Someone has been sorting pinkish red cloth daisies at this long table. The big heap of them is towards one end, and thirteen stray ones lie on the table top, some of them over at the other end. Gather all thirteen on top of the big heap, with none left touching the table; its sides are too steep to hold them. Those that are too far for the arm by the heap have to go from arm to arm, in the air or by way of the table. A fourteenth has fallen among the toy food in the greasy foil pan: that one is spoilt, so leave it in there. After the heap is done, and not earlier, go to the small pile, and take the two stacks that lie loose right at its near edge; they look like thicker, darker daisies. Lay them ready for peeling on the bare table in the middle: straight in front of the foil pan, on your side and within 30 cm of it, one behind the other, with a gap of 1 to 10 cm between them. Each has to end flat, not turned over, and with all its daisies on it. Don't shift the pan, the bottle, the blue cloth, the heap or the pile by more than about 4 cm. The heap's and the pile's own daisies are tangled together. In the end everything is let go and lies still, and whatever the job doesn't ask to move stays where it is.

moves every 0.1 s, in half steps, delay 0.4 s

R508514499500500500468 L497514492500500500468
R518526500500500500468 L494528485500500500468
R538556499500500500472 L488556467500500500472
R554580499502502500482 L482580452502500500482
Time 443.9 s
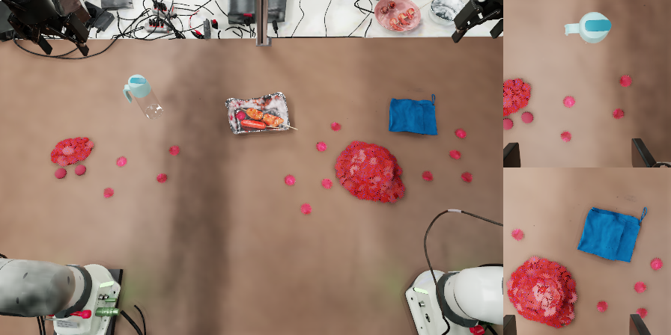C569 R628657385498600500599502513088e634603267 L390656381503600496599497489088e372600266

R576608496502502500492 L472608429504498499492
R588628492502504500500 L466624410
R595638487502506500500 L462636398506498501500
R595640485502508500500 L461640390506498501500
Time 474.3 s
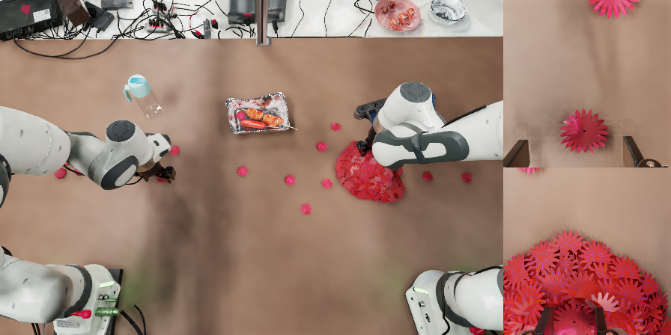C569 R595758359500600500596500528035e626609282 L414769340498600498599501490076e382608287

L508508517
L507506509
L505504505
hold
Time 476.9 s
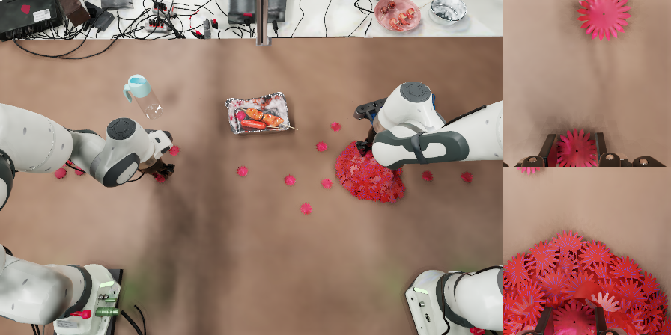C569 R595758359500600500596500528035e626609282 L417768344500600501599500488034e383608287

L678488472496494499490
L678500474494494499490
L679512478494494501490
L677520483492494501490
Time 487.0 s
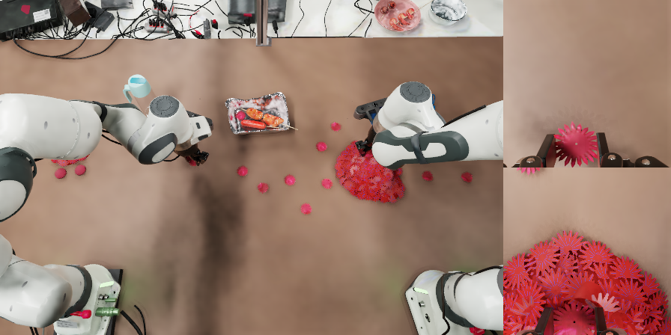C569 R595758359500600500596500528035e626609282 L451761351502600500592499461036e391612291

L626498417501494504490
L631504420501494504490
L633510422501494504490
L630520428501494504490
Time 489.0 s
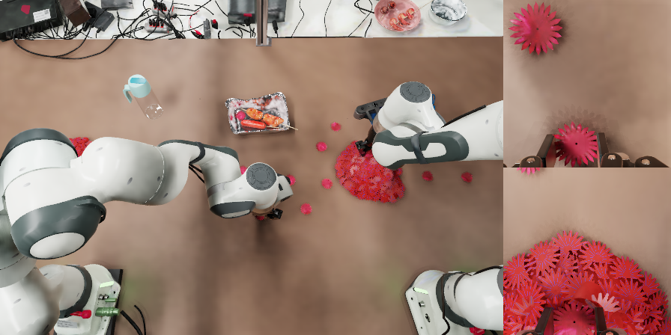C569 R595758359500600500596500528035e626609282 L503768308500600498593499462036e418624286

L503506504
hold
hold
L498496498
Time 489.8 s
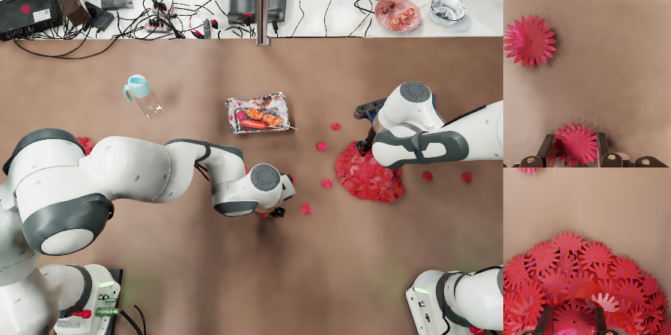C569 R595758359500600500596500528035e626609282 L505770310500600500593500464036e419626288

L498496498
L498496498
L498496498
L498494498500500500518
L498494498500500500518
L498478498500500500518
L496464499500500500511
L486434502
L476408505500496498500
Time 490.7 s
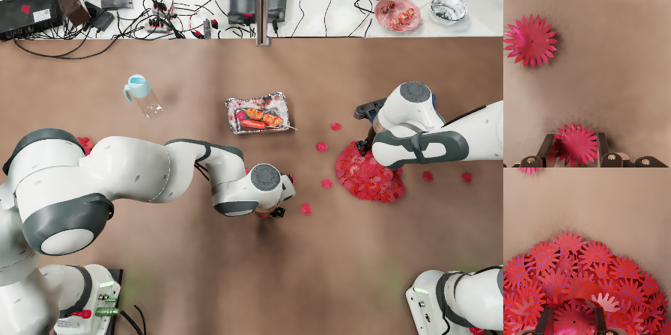C569 R595758359500600500596500528035e626609282 L504770310499600500593500464043e419626287

L445386513498492498534
L414374521496490499534
L377390532496490499531
L354408542496490499521
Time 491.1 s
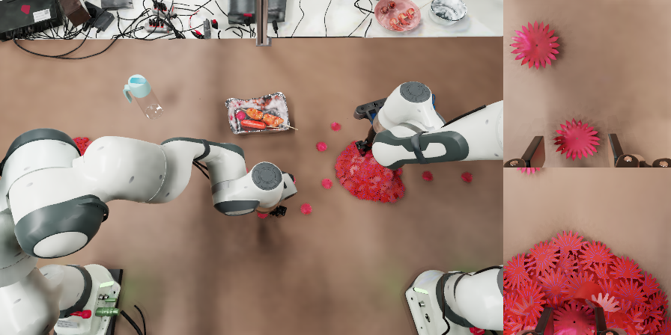C569 R595758359500600500596500528035e626609282 L505765311499600501593501464054e417623286

L336436544496488499511
L332454542496486497500
L334466542496486497500
L338468544497486494500
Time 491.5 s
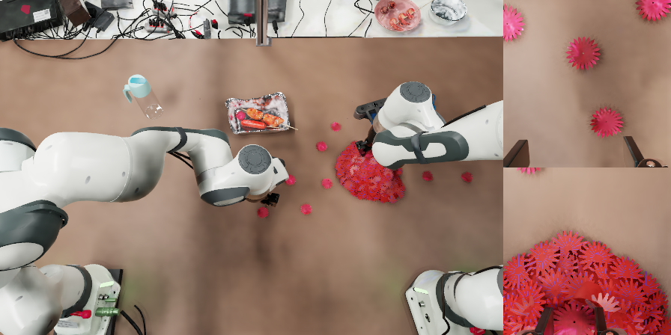C569 R595758359500600500596500528035e626609282 L493747317499600502596502471086e404612280

L343468547499484494500
L345466551501484492500
L347464551501486492500
L350464552501486492500
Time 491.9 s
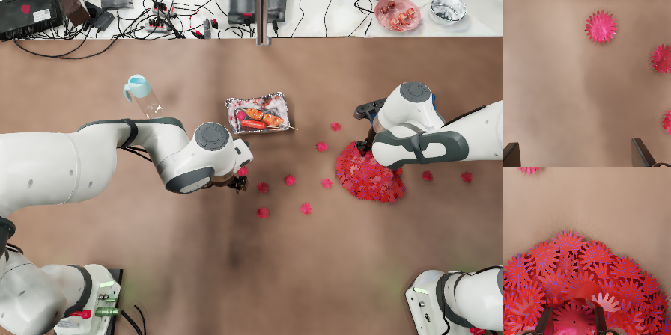C569 R595758359500600500596500528035e626609282 L471742324497600500598503478087e393605273

L350464552501486492500
L351464550501488492500
L353464550501490492500
L355466549501490494500
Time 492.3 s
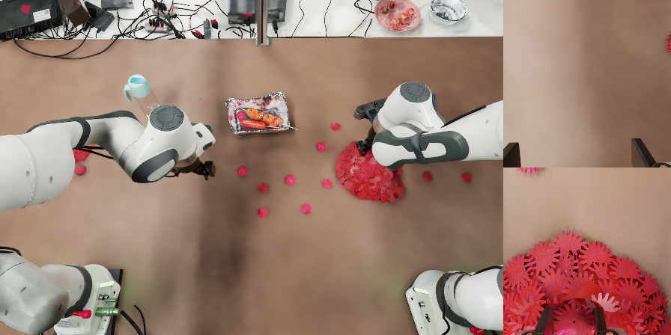C569 R595758359500600500596500528035e626609282 L448738333497600499599503488087e383601265

L369468546499494494500
L382470542499496494500
L408476534
L429482528501502494500
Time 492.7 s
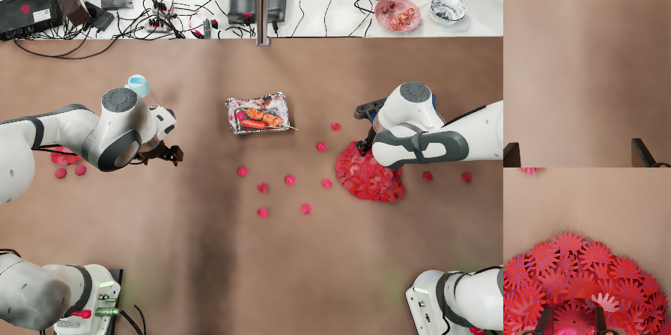C569 R595758359500600500596500528035e626609282 L424733342497600500600503496087e376600258

L452488518501504496500
L467490512501506496500
L483492506502506498500
L489494506502506498500
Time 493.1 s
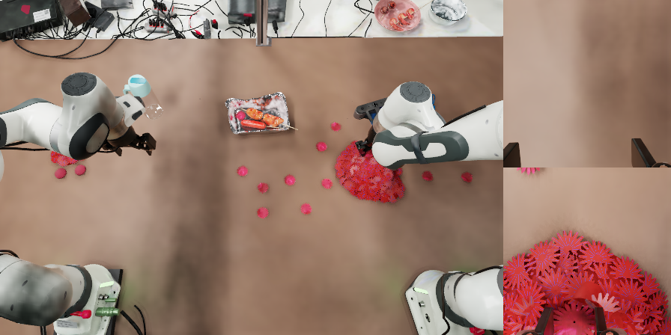C569 R595758359500600500596500528035e626609282 L406729349498600499600502501087e372599255

L492496503502506498500
L492496503502506498500
L492496503502506498500
L493496505502506498500
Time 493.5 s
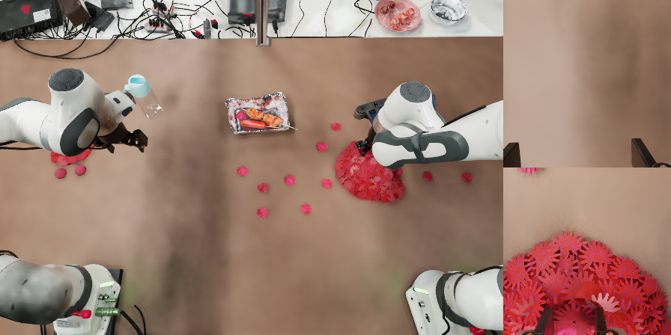C569 R595758359500600500596500528035e626609282 L402729350499600500600501501087e371599254

L495496505
L496496503
hold
hold
hold
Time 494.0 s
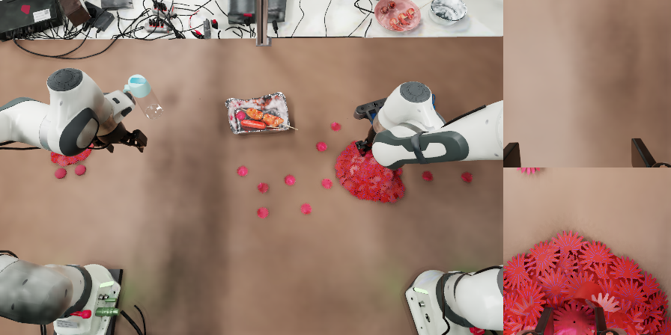C569 R595758359500600500596500528035e626609282 L401728351499600500600501499087e371599254

L504502501
L504502501
L504502501
L504502501
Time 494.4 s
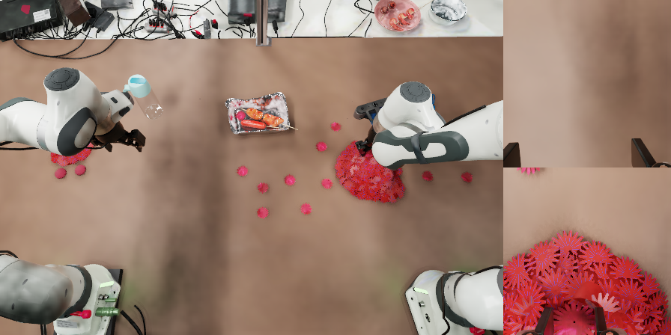C569 R595758359500600500596500528035e626609282 L401728351499600500600501498087e371599253

L504502501
L502502502
hold
R500500500500500500519
R500498500500500500519
R494484499500500500519
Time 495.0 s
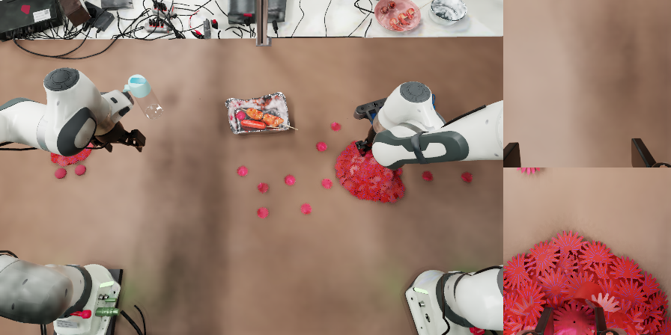C569 R595758359500600500596500528035e626609282 L401728351500600500600500498087e371599253

R488472498500500500511
R455460494
R424452488
R382458479498500500522
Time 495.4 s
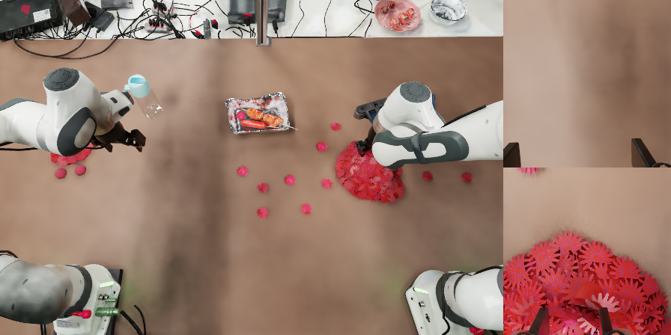C569 R595758359500600500596500528047e626609282 L401728351500600500600500498087e371599253

R353468473496500499522
R339484471496500499519
R335500475496500499509
R338514481
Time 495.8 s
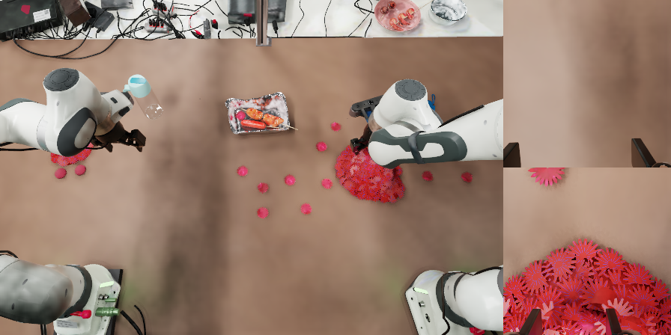C569 R587754359500600501596500528057e624609281 L401728351500600500600500498087e371599253

R339524485
R339528489
R335528490
R333528490
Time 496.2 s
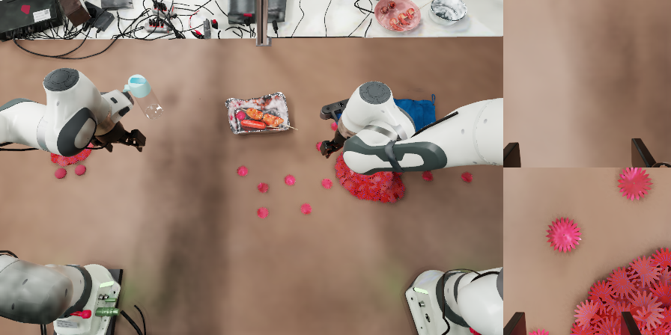C569 R565751355499600502596501529076e618610281 L401728351500600500600500498087e371599253

R331528492
R331526492
R331528492
R338532493
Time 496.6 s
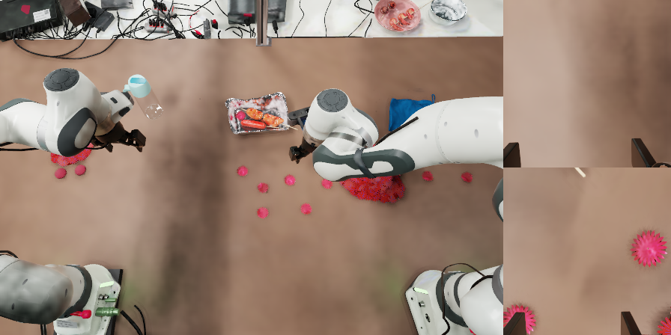C569 R537754352499600501596501529076e607617287 L401728351500600500600500498087e371599253

R342536497
R363546500
R381554504
R414558507
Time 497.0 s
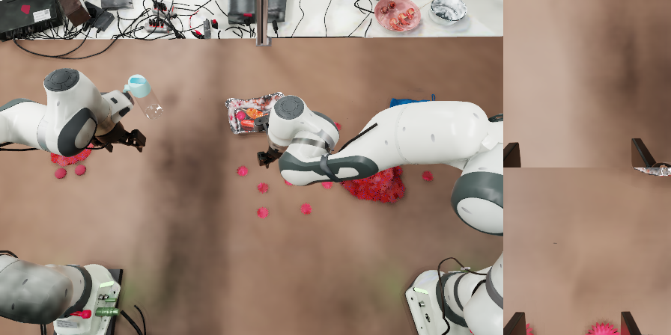C569 R512757349498600501596501529076e596627292 L401728351500600500600500498087e371599253

R437558510
R461550511
R477538509
R489526508
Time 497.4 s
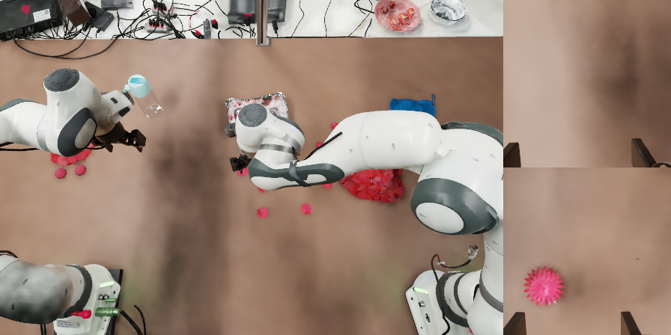C569 R495762347498600500596502529076e587637294 L401728351500600500600500498087e371599253

R495516505
R498508502
hold
hold
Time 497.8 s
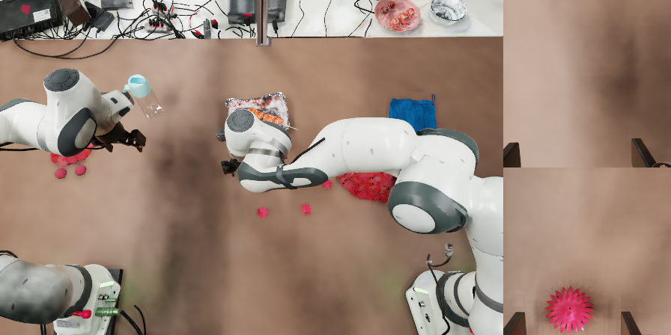C569 R489769348498600500596502528076e581645296 L401728351500600500600500498087e371599253

hold
hold
hold
R500502500500500498460
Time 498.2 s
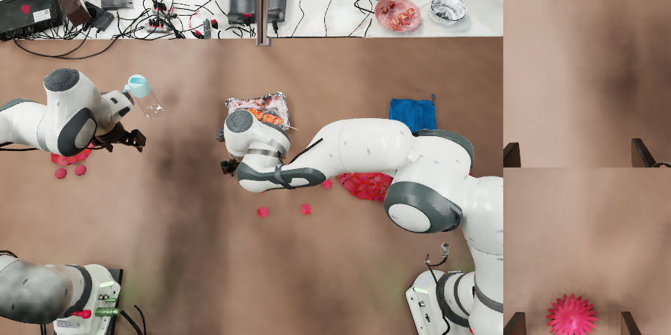C569 R488771348498600499596502528076e581647296 L401728351500600500600500498087e371599253

R500502500500500498460
R500502502500500500460
R500500502500500500460
R500500500500500500460
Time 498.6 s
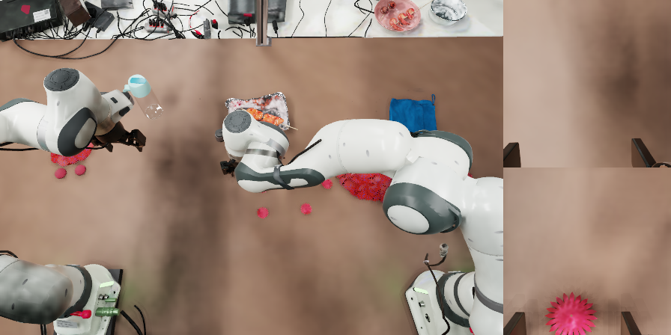C569 R488771348500600500596500528074e580647296 L401728351500600500600500498087e371599253

R500498500500500500460
R506484499500500500462
R510470499500500500463
R538448501500500500463
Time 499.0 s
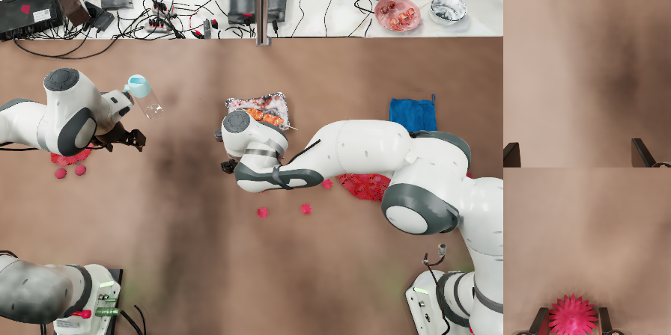C569 R488771348500600500596500528040e580648296 L401728351500600500600500498087e371599253

R567430501
R615424499
R655424494
R682436486
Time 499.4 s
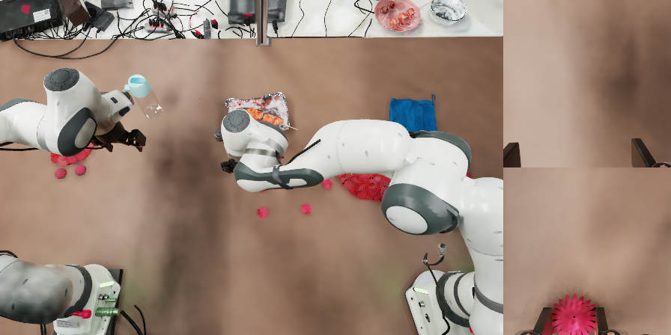C569 R488770349500600500596500528037e580647296 L401728351500600500600500498087e371599253

R691448479497496504490
R692456473497496504490
R691462467497494506490
R687462465497494506490
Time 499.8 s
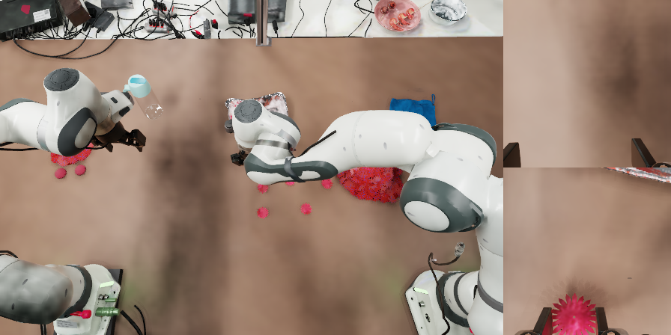C569 R503761353502600501597497526037e588636295 L401728351500600500600500498087e371599253

R683460466499494506490
R679460468501494506490
R678460470501494506490
R676462471501494506490
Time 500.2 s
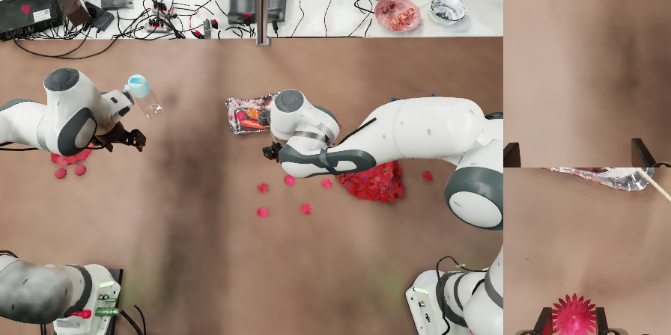C569 R530758355503600499597497526037e602623292 L401728351500600500600500498087e371599253

R676462475503494508490
R670472475503494508490
R665482478505494505490
R636500478505496505490
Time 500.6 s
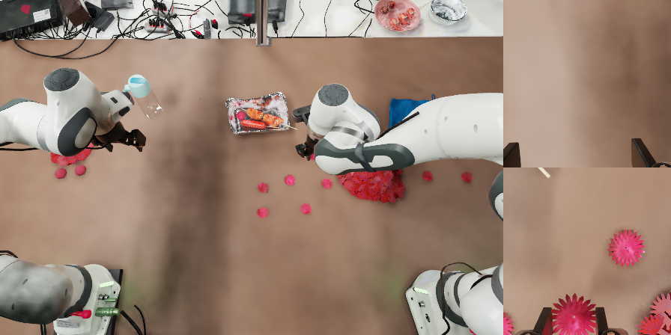C569 R552755355503600498597497526037e612615287 L401728351500600500600500498087e371599253

R610514479505496505490
R572524478505494505490
R544528480503494506490
R522522483503494506490
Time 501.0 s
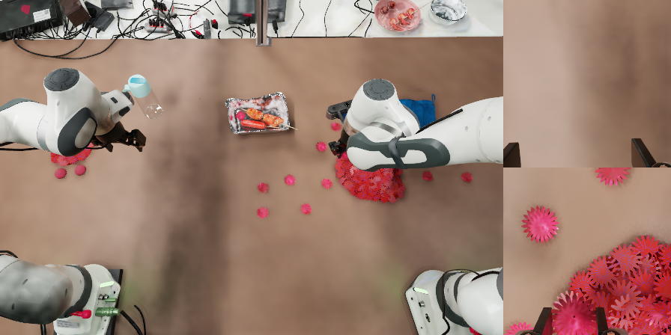C569 R576752355502600498597498526037e620609280 L401728351500600500600500498087e371599253

R510518487505494505490
R505512491505496505490
R505508493504496503490
R507504493503496504490
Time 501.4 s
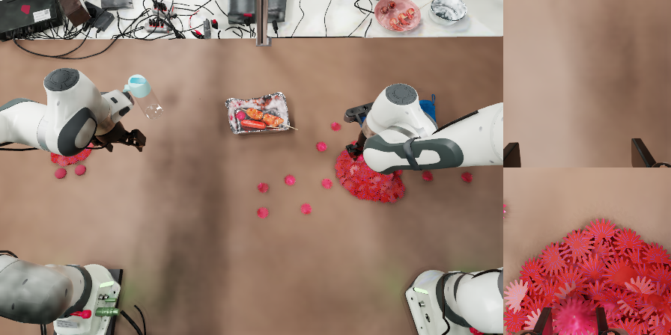C569 R588756354502600498597498526037e623608279 L401728351500600500600500498087e371599253

R507502495504496503490
R505502495504496503490
R505502495504496503490
R507502493503496504490
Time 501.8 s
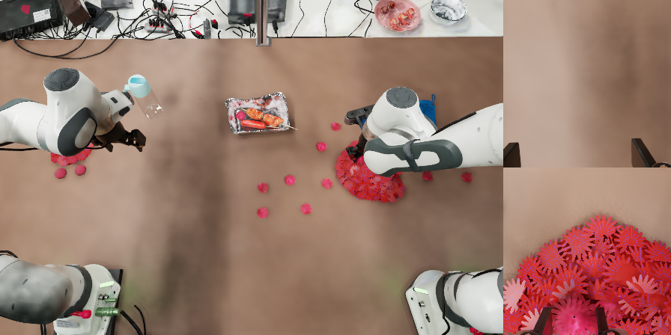C569 R588758353502600498597499526037e623609280 L401728351500600500600500498087e371599253

R507500493
R505496495
R499494496
R496492497
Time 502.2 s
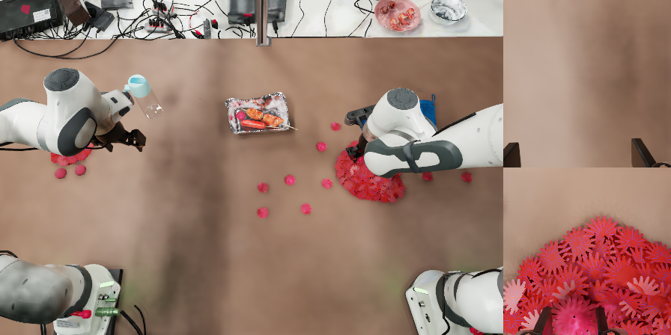C569 R588758353501600499596499527037e624609280 L401728351500600500600500498087e371599253

R496492497
R497492496
R500496498
hold
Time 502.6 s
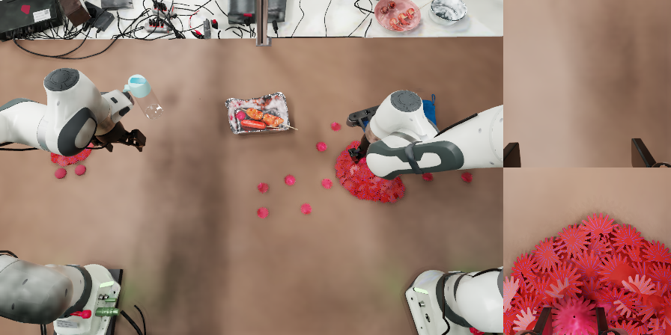C569 R589759353500600499596500528037e624609280 L401728351500600500600500498087e371599253

hold
hold
hold
R500500500500500498517
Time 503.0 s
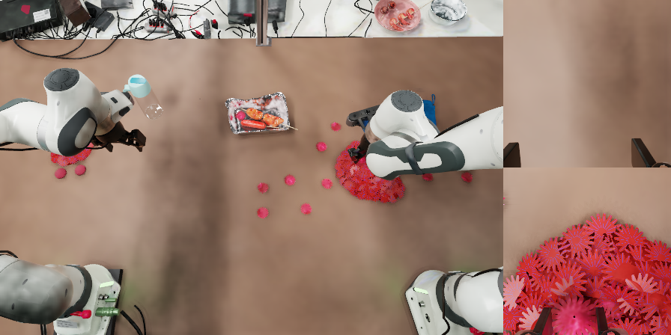C569 R588758352500600500596500528037e624608279 L401728351500600500600500498087e371599253

R500498500500500498517
R494486497500500498517
R489472493500500498510
R461462479
R433456465
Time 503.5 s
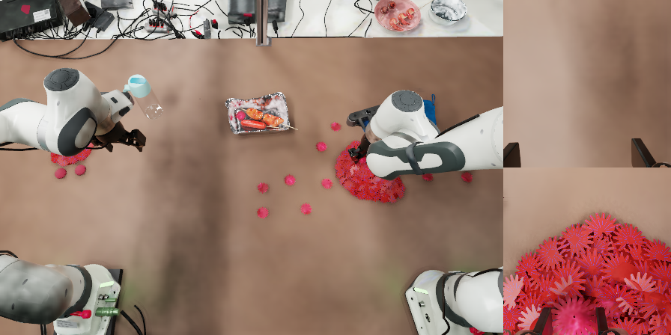C569 R589758352500600500596500528040e624608279 L401728351500600500600500498087e371599253

R396468445498502498522
R371482428498504498522
R356498420498504498518
R354510420500506498508
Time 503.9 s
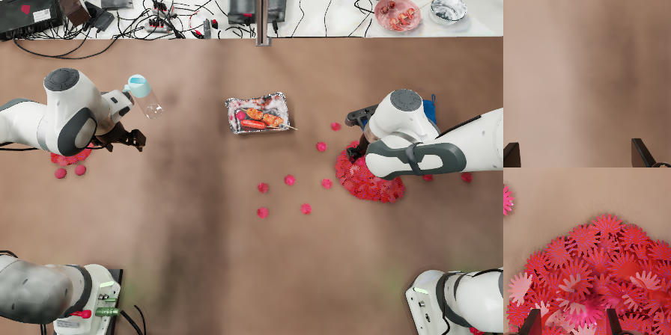C569 R586755352499600500596500529054e624607277 L401728351500600500600500498087e371599253

R355518424500506498500
R354524433499506496500
R351530439
R345534442
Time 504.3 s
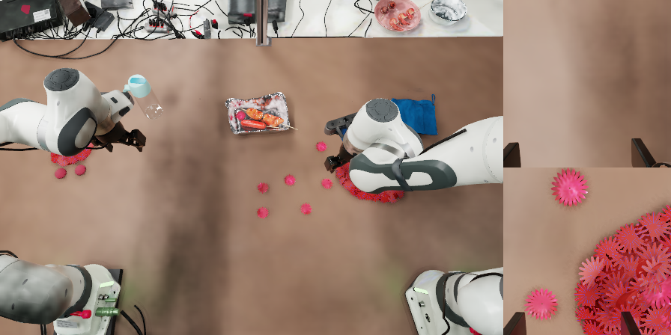C569 R567752341499600500595501530076e620606273 L401728351500600500600500498087e371599253

R343538442497506496500
R343540442497506496500
R347544444497504496500
R352550447499504496500
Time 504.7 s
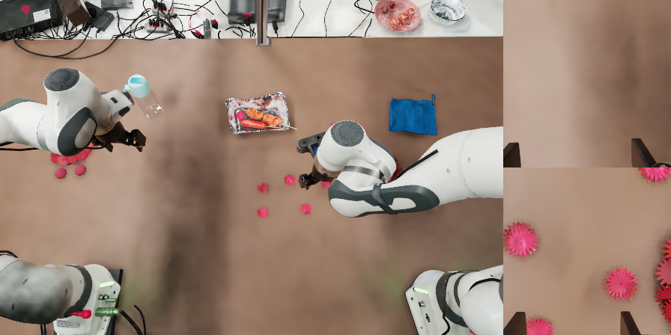C569 R544753327499600500595501530076e612608273 L401728351500600500600500498087e371599253

R369558457499506496500
R384566465499506496500
R415572481501506494500
R437574494501506494500
